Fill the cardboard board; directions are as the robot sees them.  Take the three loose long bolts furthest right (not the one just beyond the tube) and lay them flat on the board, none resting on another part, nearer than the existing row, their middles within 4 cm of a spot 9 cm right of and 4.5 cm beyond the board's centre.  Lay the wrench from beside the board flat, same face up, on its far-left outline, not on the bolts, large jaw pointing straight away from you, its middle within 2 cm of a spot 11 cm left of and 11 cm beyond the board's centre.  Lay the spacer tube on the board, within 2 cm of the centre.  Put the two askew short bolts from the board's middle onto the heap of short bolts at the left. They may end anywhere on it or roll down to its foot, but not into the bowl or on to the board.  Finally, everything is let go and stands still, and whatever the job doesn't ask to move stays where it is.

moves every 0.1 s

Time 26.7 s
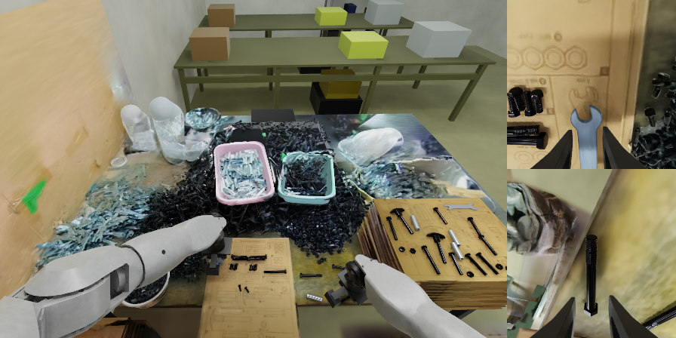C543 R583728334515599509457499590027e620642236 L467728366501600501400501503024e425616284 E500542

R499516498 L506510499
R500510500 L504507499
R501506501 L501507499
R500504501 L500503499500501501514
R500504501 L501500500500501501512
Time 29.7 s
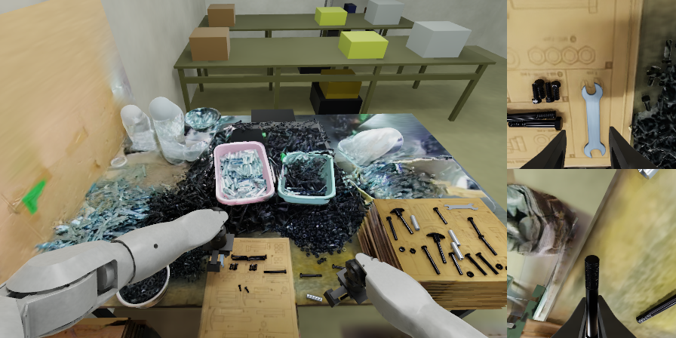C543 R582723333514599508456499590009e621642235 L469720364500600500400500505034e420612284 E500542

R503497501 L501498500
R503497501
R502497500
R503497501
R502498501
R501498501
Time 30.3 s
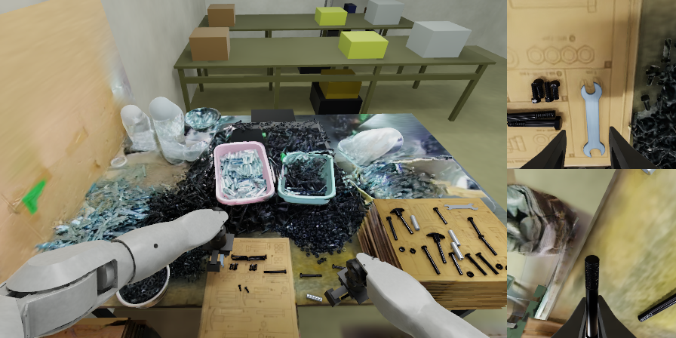C543 R582723333514599508457499590009e621642235 L469720365499600500400500505034e420612284 E500542

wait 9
R493498501500502500500
R486498503500504500500
R473499506500507500500
R460499508500509500500
R467497509501505501500
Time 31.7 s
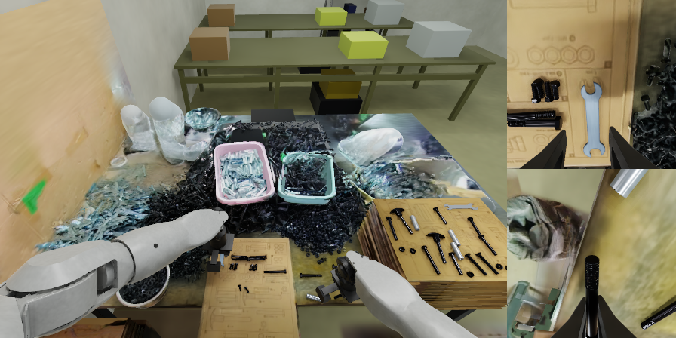C543 R575724334516599505468501595009e615644237 L469720365500600500400500505034e420612284 E500542

R467496510501505501500
R465498509500508500500
R462498510500510500500
R470497508501505501500
R468496508501505501500
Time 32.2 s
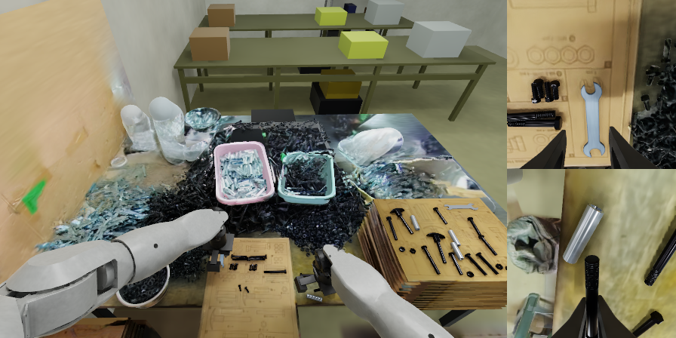C543 R560723337515599503480500598009e602647242 L469720365500600500400500505034e420612284 E500542

R466498509501508500500
R461498511500510500500
R469496508500505501500
R467495508501505501500
R465496509501507500500
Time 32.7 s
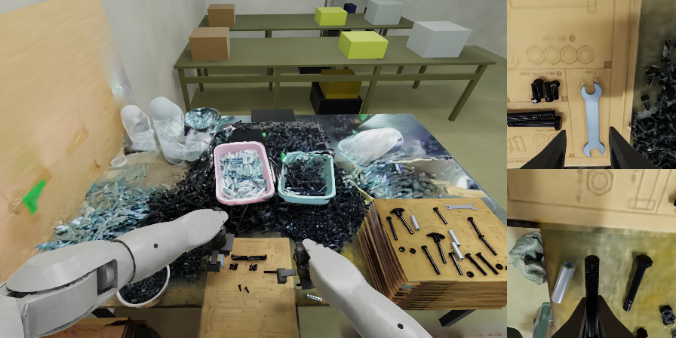C543 R547723341516599501494500600009e591649247 L469720365500600500400500505034e420612284 E500542

R461498510500509500500e469496517
R469497507500505501500e478496513
R469496509
R465498510
R461499512
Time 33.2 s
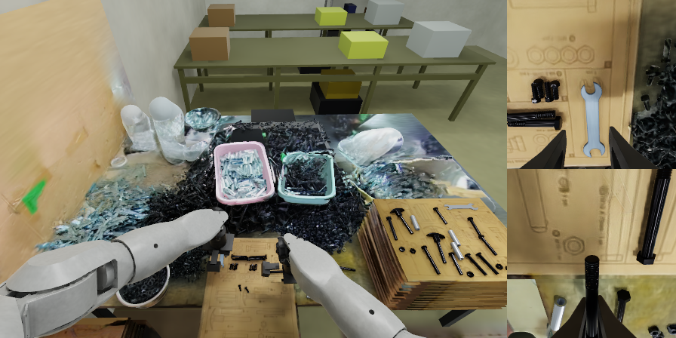C543 R534725344516599499502501600009e579647253 L469720365500600500400500505034e420612284 E500542

R460506510
R460513508
R474515505
R488516501
R495511500
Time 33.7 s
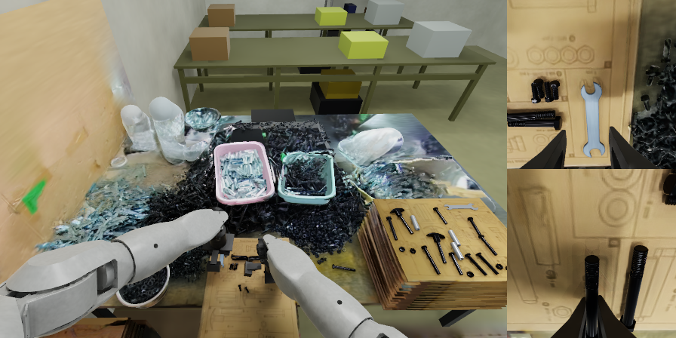C543 R521731347516599500501500600009e566646258 L469720364500600500400500505034e420612284 E500542

R499509501
R499504500500500500512
R500502501501499499512
R499499501501499500509
hold
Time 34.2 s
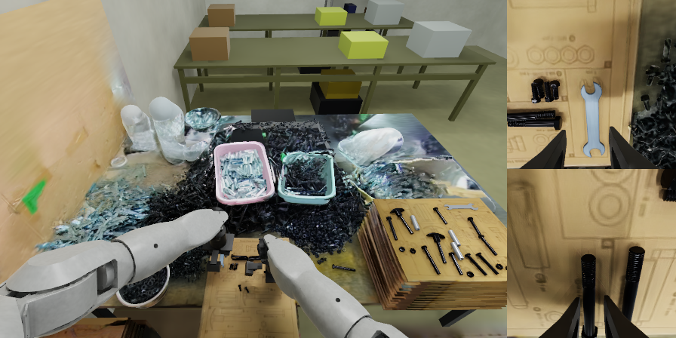C543 R521732348516599501502499600020e565645258 L469720365500600500400500505034e420612284 E500542

hold
hold
hold
hold
R500493500
R500487500
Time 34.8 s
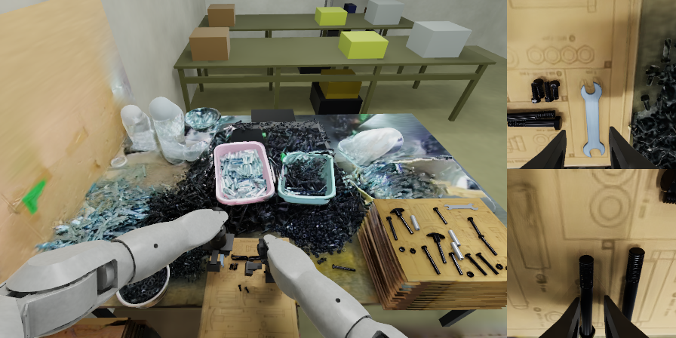C543 R521731348515599501501499600020e565645258 L469720365500600500400500505034e420612284 E500542

R504477500500501499508 L505498495500496499491
R512470503501501498508 L509497490500493499491
R525474506501502497505 L513497484500491500494
R536481508501502496500 L515498482500490500500
R539487508500503496500 L515500479499490499500
